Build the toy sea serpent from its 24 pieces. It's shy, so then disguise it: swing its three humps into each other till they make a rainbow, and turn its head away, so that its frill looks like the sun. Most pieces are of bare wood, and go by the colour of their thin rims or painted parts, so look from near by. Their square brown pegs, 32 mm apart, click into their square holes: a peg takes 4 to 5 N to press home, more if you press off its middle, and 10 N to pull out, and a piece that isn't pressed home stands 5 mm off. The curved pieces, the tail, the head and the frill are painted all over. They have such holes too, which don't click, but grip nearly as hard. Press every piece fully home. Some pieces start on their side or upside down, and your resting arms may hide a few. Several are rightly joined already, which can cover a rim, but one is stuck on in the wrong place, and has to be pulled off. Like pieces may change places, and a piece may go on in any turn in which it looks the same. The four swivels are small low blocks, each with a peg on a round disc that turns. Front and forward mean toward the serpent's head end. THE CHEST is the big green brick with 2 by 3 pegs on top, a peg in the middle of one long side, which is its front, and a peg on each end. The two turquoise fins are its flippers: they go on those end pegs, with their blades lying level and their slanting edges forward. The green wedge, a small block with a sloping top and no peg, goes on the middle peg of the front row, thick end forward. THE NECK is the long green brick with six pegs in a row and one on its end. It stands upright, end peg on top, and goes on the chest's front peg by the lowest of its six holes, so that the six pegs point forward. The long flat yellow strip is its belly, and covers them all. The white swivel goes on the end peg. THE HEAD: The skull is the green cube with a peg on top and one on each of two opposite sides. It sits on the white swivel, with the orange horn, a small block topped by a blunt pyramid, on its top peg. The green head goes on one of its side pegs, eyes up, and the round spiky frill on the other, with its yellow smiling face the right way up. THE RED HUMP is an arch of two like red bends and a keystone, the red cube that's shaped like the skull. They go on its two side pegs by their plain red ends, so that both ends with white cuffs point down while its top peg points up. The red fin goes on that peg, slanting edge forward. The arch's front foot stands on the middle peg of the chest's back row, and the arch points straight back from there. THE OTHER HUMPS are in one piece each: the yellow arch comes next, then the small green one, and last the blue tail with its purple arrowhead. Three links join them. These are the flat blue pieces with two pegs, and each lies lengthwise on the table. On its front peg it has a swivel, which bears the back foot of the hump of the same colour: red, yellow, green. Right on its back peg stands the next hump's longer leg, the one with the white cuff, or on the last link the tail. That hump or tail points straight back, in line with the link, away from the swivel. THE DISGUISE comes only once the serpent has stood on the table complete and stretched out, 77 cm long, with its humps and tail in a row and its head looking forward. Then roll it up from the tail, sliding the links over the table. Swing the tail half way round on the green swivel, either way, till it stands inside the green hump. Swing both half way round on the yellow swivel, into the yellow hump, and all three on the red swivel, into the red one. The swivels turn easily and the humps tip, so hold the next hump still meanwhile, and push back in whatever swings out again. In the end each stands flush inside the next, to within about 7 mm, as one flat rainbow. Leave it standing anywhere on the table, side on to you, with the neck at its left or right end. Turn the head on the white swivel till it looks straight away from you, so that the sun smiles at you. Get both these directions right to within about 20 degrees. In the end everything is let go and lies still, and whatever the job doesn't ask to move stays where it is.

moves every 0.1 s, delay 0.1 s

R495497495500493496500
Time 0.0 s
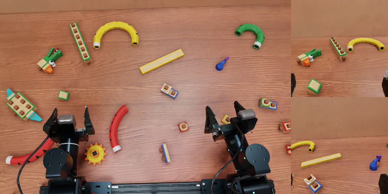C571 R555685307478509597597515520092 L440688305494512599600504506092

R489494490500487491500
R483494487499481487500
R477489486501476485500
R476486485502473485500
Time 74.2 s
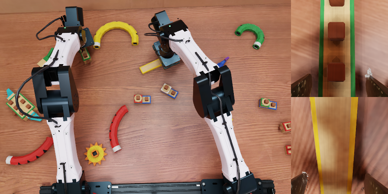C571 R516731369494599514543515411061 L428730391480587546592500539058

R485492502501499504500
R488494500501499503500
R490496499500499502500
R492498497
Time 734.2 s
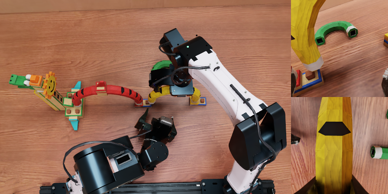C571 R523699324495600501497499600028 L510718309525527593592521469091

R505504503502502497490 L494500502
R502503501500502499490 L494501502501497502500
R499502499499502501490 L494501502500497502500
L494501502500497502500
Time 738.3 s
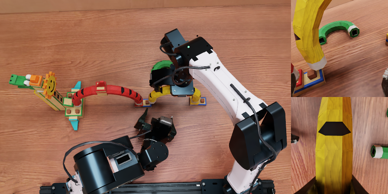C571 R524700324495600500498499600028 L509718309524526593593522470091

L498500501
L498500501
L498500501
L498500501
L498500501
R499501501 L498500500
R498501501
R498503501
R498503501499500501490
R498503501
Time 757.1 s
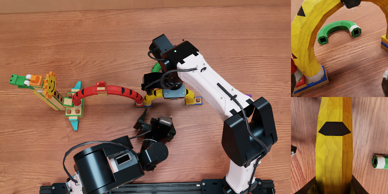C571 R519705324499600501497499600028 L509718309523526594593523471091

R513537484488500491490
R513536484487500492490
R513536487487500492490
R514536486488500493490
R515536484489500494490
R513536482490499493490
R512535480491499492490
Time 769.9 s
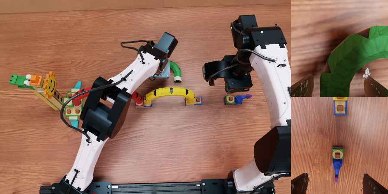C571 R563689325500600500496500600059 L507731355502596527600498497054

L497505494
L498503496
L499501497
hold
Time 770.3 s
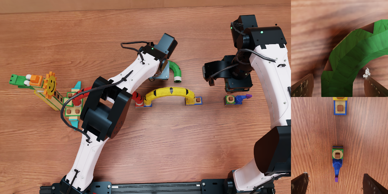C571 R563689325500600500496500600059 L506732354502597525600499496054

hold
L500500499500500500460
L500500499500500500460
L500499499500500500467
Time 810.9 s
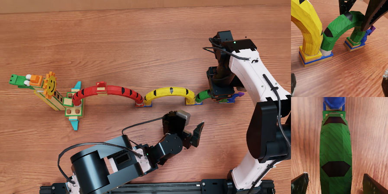C571 R558710326500600492506492401058 L537714304563531571577465447091

R507431503516506510500
R510449491515509515500
R513472484513511518500
R511493478510511521500
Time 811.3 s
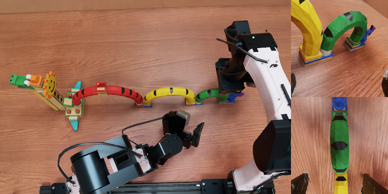C571 R561696326493600503499503400058 L537714304563531571577465447091

R509502478509510522500
R507502482511509523500
R506500483513508523500
R505501484514508523500
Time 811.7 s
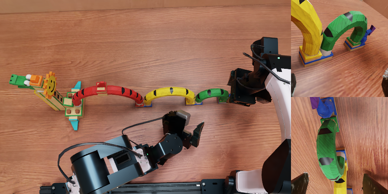C571 R568700319475596515481510402058 L537714304563531571577465447091

R505502484514508522500
R505503485515508522482
R505504486516508522482
R504508486515508522490
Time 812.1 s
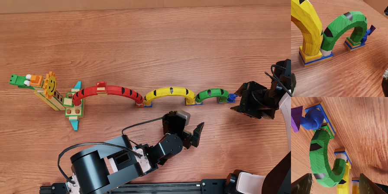C571 R572705314462588527466514407046 L537714304563531571577465447091

R502510488514506521500
R499505492513504517500
R498504495512502514500
R498504497510502511500
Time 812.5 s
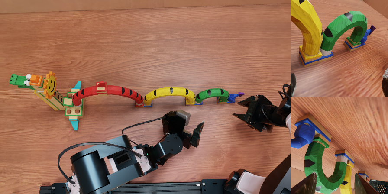C571 R575711310450577540453515413041 L537714304563531571577465447091

R499506496509502510500
R499504497508501509500
R499502497507501508500
R499501498507501507500
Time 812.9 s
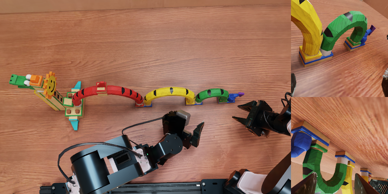C571 R576715308446572544450514415041 L537714304563531571577465447091

R499501499507501506500
R499501498507501506500
R499501498507501506500
R499498499506501504500
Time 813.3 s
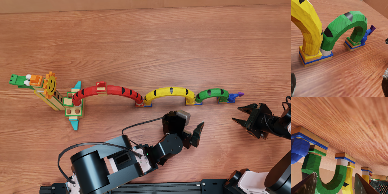C571 R577717307444569546447513416041 L537714304563531571577465447091

R498495500506500503500
R498494501506500503500
R498494501506500502500
R498494501505500502500
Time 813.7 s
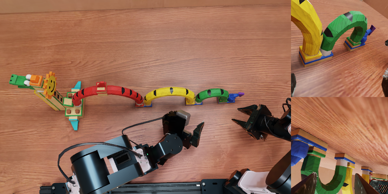C571 R576718307443568547447514416041 L537714304563531571577465447091

R498494501505500502500
R498494501505500502500
R498494501505500502500
R498494501505500502500
R498494501505500502500
R499494501504500502500
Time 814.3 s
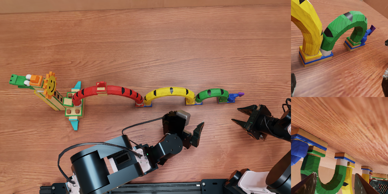C571 R576718307443567547447514416041 L537714304563531571577465447091

R500495501504500501500
R500496501
R500497500
R501497501
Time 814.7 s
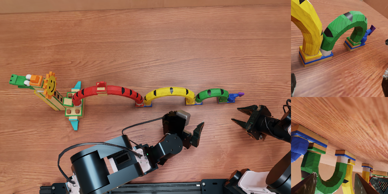C571 R576717307442565549447515417041 L537714304563531571577465447091

R501497501
R501497500
R501497501
R501497501
R501497501
R501498500
R501497501
R500498500
R507481512501496494511
R513463523500492489511
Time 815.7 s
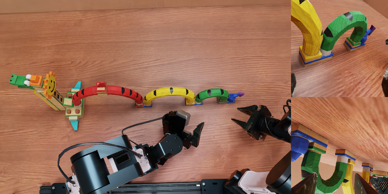C571 R576717307441565549447515417043 L537714304563531571577465447091

R518458531500487483507
R517464532499484480500
R512480524495484481500
R512490522492484481500
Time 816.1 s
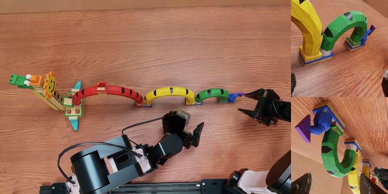C571 R579704315443572540459518410052 L537714304563531571577465447091

R513494521492484481500
R514495522492483481500
R514498521492483481500
R514501521492483481500
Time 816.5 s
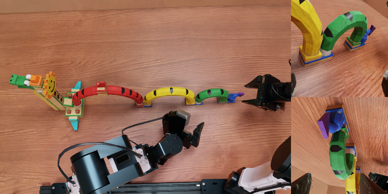C571 R581701322449583522480513403052 L537714304563531571577465447091

R514507521492483480500
R514512522492482480500
R510519513493486485500
R506521505494491489500
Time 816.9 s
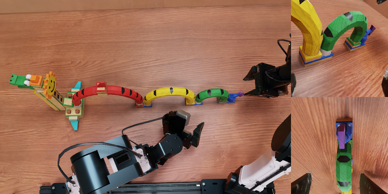C571 R582704328458590508496507400052 L537714304563531571577465447091

R503519499496495492500
R501517498496496494500
R499517495495497496500
R498517495495497497500
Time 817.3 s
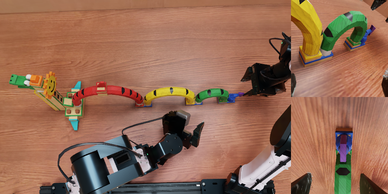C571 R583709328463593503502504400052 L537714304563531571577465447091

R498517495495497497500
R498516495495497497500
R498516495495497497500
R499512496496498497500
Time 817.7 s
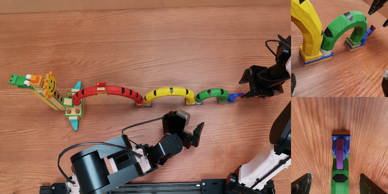C571 R582712327463593501503502400052 L537714304563531571577465447091

R499508497497498497500
R500506498497498497500
R500506498497498497500
R500506498497499497500
R500506498497499498500
R500506498497499498500
R500506498497499498500
R500506498497499498500
R500506498497499498500
R500505498498499498500
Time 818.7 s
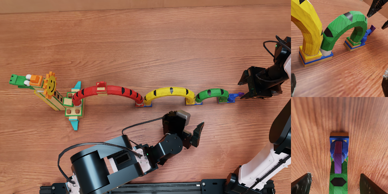C571 R582713327464593499504501400052 L537714304563531571577465447091

R501503499
hold
hold
hold
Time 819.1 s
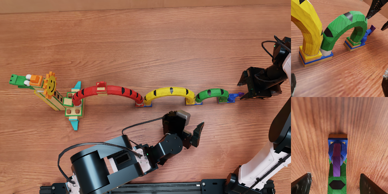C571 R582713327465594498504500400052 L537714304563531571577465447091

R498508499
R495515499
R493518498
R492518497
R493518498
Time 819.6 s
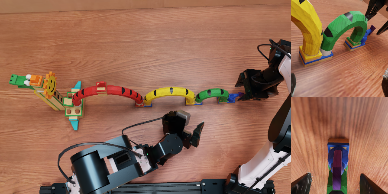C571 R581718327465594499506501400052 L537714304563531571577465447091

R493516498
R494514498
R495509498
R496508499
